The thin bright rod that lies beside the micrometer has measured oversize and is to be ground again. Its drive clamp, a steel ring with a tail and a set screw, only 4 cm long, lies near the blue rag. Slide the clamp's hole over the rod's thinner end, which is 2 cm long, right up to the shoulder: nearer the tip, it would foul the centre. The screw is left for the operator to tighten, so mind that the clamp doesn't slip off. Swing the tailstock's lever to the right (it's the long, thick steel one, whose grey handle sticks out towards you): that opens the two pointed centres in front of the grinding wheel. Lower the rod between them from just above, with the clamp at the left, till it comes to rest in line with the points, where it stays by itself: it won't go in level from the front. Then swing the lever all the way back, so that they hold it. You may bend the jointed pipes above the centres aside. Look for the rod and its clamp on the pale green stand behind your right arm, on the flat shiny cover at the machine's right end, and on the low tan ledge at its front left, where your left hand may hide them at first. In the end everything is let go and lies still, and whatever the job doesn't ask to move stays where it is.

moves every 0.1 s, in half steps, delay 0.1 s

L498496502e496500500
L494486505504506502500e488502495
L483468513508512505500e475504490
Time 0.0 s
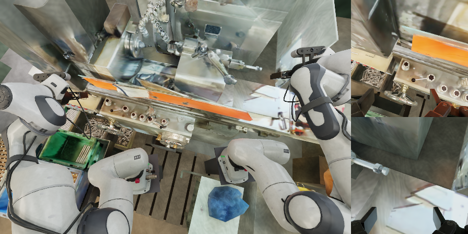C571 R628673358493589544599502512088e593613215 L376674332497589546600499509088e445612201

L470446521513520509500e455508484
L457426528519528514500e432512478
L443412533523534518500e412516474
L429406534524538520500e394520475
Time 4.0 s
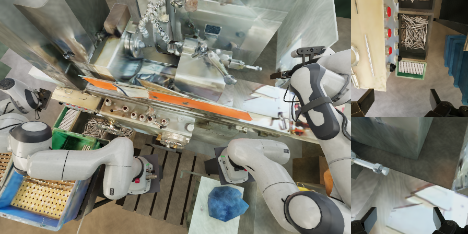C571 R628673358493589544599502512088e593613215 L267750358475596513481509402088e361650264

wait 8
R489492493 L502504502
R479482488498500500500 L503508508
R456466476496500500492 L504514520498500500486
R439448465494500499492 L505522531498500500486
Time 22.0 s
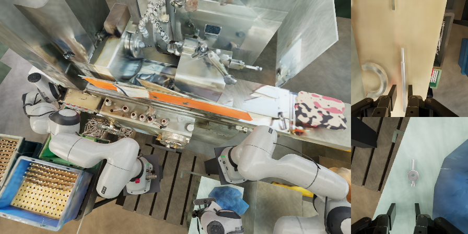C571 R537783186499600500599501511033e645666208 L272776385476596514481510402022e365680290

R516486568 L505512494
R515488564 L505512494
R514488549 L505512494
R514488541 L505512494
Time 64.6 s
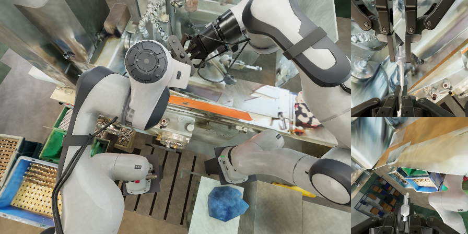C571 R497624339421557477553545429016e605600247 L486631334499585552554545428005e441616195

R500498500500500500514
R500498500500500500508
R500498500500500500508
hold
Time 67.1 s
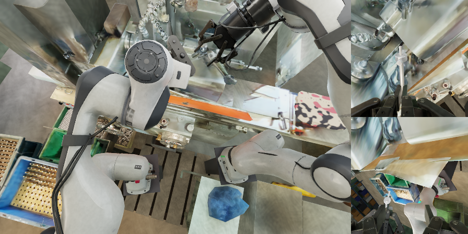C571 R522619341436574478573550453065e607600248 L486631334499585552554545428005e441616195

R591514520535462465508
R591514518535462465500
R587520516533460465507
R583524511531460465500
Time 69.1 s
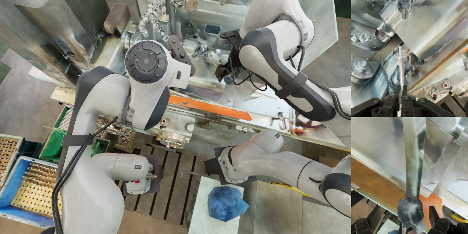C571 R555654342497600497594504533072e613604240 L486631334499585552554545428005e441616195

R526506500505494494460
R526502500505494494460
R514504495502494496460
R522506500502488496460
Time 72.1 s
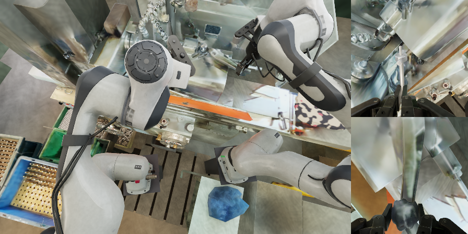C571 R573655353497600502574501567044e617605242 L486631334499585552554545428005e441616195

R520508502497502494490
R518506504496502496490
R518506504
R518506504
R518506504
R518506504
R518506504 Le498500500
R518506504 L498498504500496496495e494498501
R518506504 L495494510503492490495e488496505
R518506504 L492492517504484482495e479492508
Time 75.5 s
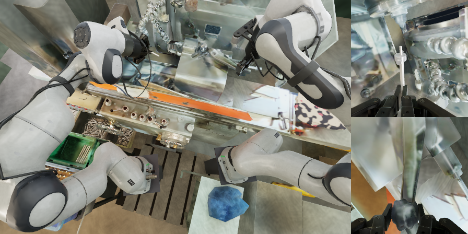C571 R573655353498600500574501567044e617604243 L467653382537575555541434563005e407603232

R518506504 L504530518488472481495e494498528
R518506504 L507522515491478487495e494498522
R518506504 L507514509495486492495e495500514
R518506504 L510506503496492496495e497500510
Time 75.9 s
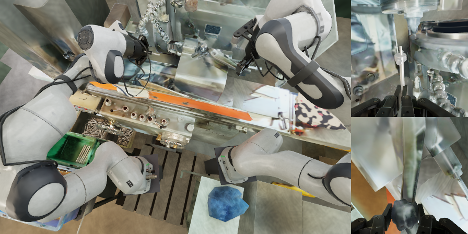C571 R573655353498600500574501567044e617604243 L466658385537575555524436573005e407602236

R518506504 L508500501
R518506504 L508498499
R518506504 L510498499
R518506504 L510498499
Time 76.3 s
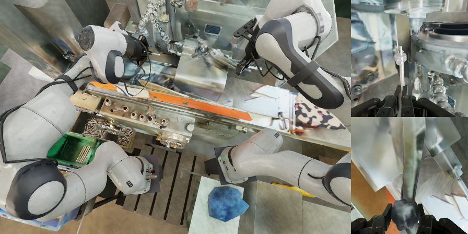C571 R573655353498600500574501567044e617604243 L466659385537575555522436573005e406602237

R518506504 L508496499
R518506504 L506496501
R518506504
R518506504
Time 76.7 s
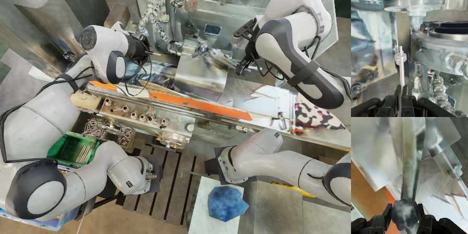C571 R573655353498600500574501567044e616604243 L467658385536575555522436574005e406602237

R518506504
R518506504
R518506504
R518506504
R518506504
R518506504
R518506504
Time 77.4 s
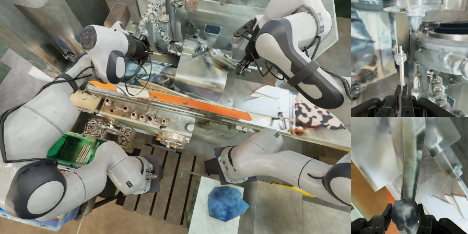C571 R573655353498600500574501567044e616604243 L467658385536575555522436573005e406602238

R518506504
R518506504
R518506504 L503506506
R518506504 L507512517
R518506504 L518524542498500496495
R518506504 L528536565
R518506504 L529534561
R518506504 L534538571499502494495
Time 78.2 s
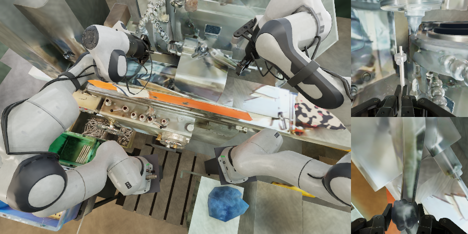C571 R573655353498600500574501567044e616604243 L469662390537575555520436574005e408601243

R518506504 L535538579499502494495
R518506504 L528530571501502494495
R518506504 L524530570
R518506504 L522528566
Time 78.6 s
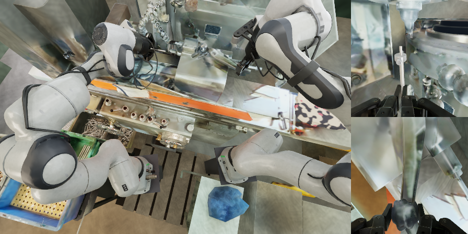C571 R573655353498600500574501567044e616604243 L472666398539575554519436575005e412600253

R518506504 L517522556502502498495
R518506504 L512522551
R518506504 L506520545
R518506504 L505516541
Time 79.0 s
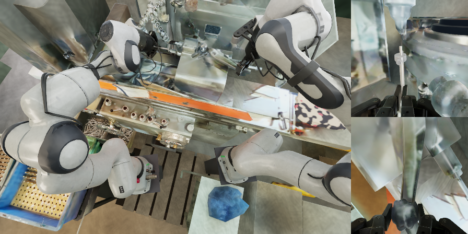C571 R573655353498600500574501567044e616604243 L475670405540575553519436575005e417599260

R518506504 L501516536
R518506504 L499514530
R518506504 L500514528
R518506504 L500510522
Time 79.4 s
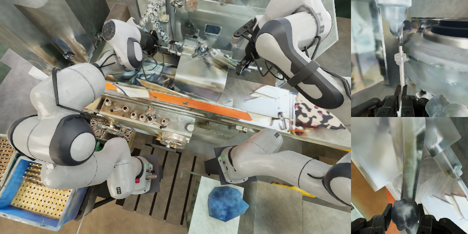C571 R573655353498600500574501567044e616604243 L475673409540575553519437575005e421599264

R518506504 L498510520
R518506504 L494512520
R518506504 L492512519
R518506504 L490512519
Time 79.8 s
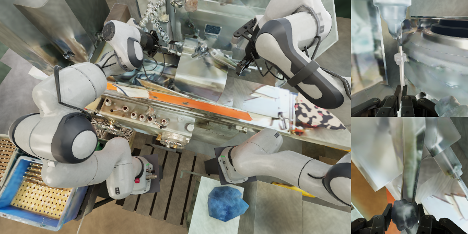C571 R573655353498600500574501567044e616604243 L476674409541574553519436575005e421599265

R518506504 L488510517
R518506504 L489508515
R518506504 L491506515
R518506504 L491506515
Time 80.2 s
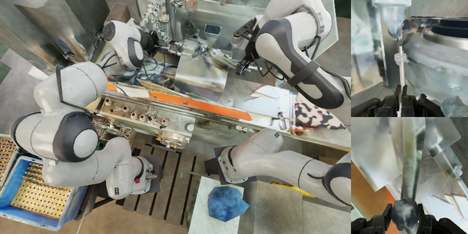C571 R573655353498600500574501567044e616604243 L476674410541574553519436575005e422599265

R518506504 L491506515
R518506504 L491506513
R518506504 L491506513
R518506504 L491506513
R518506504 L491506513
R518506504 L491506513
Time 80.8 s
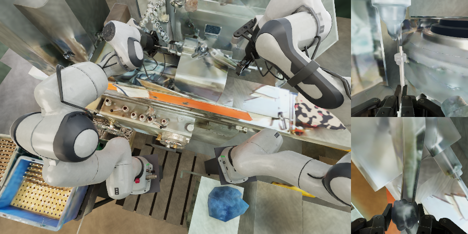C571 R573655353498600500574501567044e616604243 L475674410541574553519436574005e422599265

R518506504 L491504511
R518506504 L493504511
R518506504 L493502511
R518506504 L493502511
R518506504 L493502509
R518506504 L493502509
R518506504 L493502509
R518506504 L493502509
R518506504 L493502509
R518506504 L493502509
R518506504 L493502509
R518506504 L493504509
R518506504 L493504509
R518506504 L493506509
R518506504 L493510509
R518506504 L493512509
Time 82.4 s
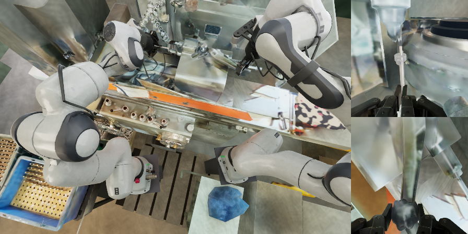C571 R573655353498600500574501567044e616604243 L475675410541574553519436574005e423599266

R518506504 L493516509
R518506504 L493516507
R518506504 L493516507
R518506504 L494516505
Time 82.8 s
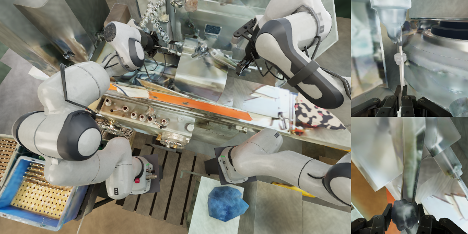C571 R573655353498600500574501567044e616604243 L475676411541574554519436574005e424599266

R518506504 L494518505
R518506504 L494518503
R518506504 L494518503
R518506504 L496516502
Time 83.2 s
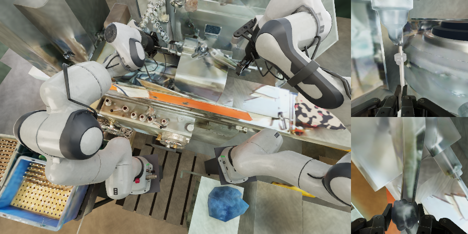C571 R573655353498600500574501567044e616604243 L475677411540574554520436574005e425599267

R518506504 L496514502
R518506504 L498512500
R518506504 L498512500
R518506504 L498512500
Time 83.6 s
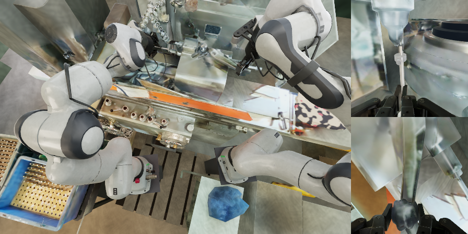C571 R573655353498600500574501567044e616604243 L475678412540574554520436574005e425599267

R518506504 L498512500
R518506504 L498510500
R518506504 L498506500
R518506504 L498504498
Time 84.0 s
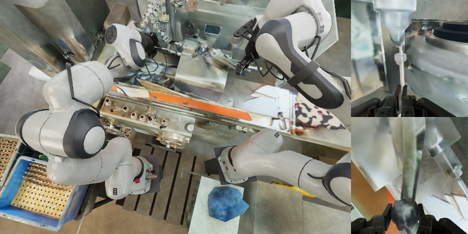C571 R573655353498600500574501567044e616604243 L474678412540574554519436574005e426599267

R518506504 L498504498
R518506504 L498504498
R518506504 L498504498
R518506504 L498504498
R518506504 L498504498
R518506504 L498504498
R518506504 L498504498
R518506504 L498504498
R518506504 L498504498
R518506504 L498504496
R518506504 L499504494
R518506504 L499504494
R518506504 L499504494
R518506504 L499504494
R518506504 L499504494
R518506504 L499504494
R518506504 L499504494
R518506504 L499504494
R518506504 L499504494
R518506504 L499504494
R518506504 L499504494
R518506504 L499504494
R518506504 L499504494
R518506504 L499504494
R518506504 L499504494
R518506504 L499502494
R518506504 L499502494
R518506504 L498498496
R518506504 L500492496
R518506504 L500490496
R518506504 L500486496
R518506504 L499486494
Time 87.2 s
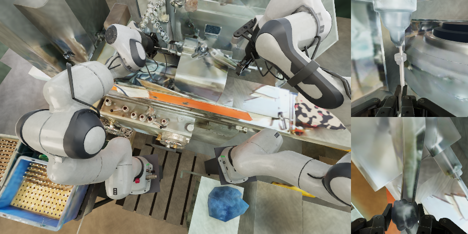C571 R573655353498600500574501567044e616604243 L474678412540574554519435574005e426599267

R518506504 L499486492
R518506504 L499490492
R518506504 L499494494
R518506504 L499498494
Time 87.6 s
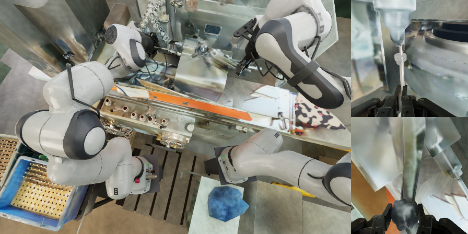C571 R573655353498600500574501567044e616604243 L474678411540574554519435574005e426598267

R518506504 L499498494
R518506504 L498500496
R518506504 L500500496
R518506504
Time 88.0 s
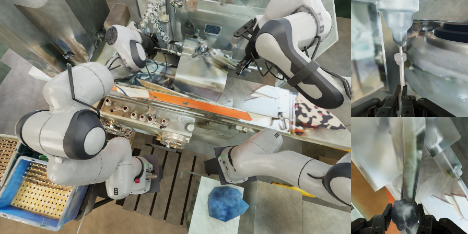C571 R573655353498600500574501567044e616604243 L474679411540574554519435574005e426598267

R518506504 L500500496
R518506504 L500500496
R518506504 L500500496
R518506504 L500500496
R518506502 L500500496
R518506502 L500500496
R518506502 L500500496
R518506502 L500500496
R518506504 L500500496
R518506504 L500500496
R518506504 L500500496
R518506504 L500500496
R518506502 L500500496
R518506502 L500500496
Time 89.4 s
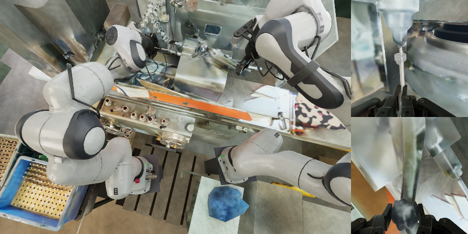C571 R573655353498600500574501567044e616604243 L474679411540574554519435574005e426598267

R518506502 L500500496
R518506502 L502500496
R518506504 L502500496
R518506502 L502500496
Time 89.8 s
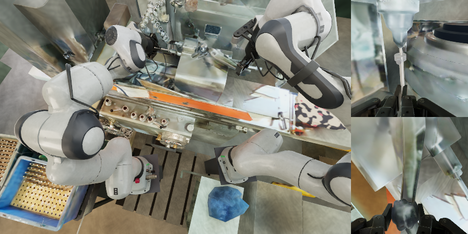C571 R573655353498600500574501567044e616604243 L474679411540574555519435574005e425599267

R518506502 L502500496
R518506502 L502502496
R518506502 L502502498498500498514
R518506504 L502502498498500498506
R518506502 L502500498498500498521
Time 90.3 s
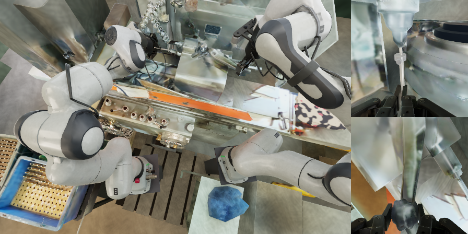C571 R573655353498600500574501567044e616604243 L474679411540574554519435574010e425599267

R518506502 L502494504500500498511
R518506502 L500494502500500498514
R518506504 L500492504500500500507
R518506504 L490472495
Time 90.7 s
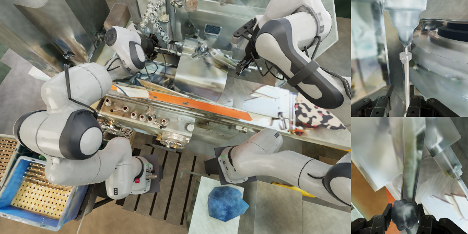C571 R573655353498600500574501567044e616604243 L474680410541574553519436575026e424599266

R518506502 L483458484
R518506502 L476438456
R518506502 L468424435
R518506502 L464416407
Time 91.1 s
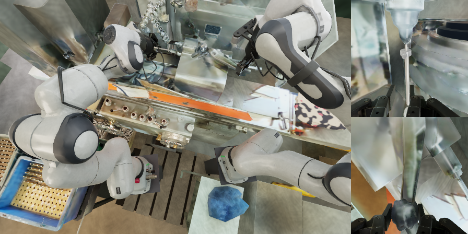C571 R573655353498600500574501567044e616604243 L473675406539575553520437575026e419599260

R518506502 L466416383
R518506502 L471422373
R518506502 L477432370
R518506502 L485456392
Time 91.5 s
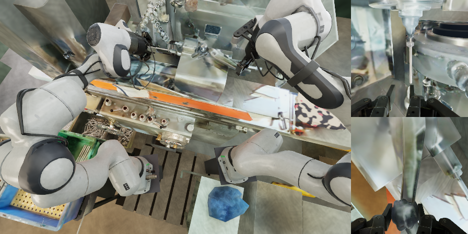C571 R573655353498600500574501567044e616604243 L468663393540574554518435574026e409601247

R518506502 L491476417
R518506504 L496500451
R518506502 L500514476
R518506502 L501522492495498506500
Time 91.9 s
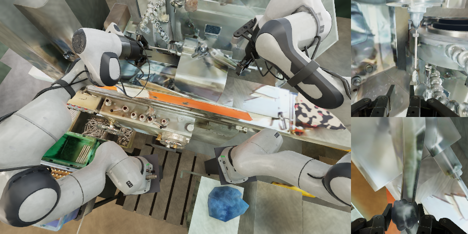C571 R573655353498600500574501567044e616604243 L466655381543572555518434573026e402605234

R518506502 L500522498495496506500
R518506502 L500520500495496506500
R518506502 L498518502497496506500
R518506502 L496514504
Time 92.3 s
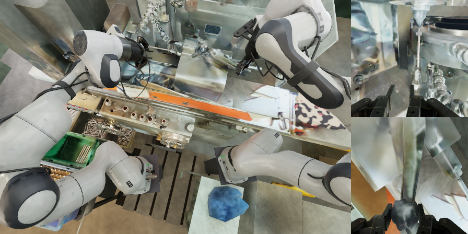C571 R573655353498600500574501567044e616604243 L467656380542573554518435574026e402605233

R518506502 L495510508
R518506502 L497506508
R518506502 L499502508
R518506502 L499498506
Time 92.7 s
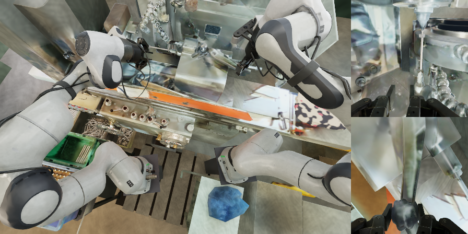C571 R573655353498600500574501567044e616604243 L467658380540574554519436575026e404604233

R518506502 L499494506
R518506502 L499492506
R518506502 L499492506
R518506502 L500496504
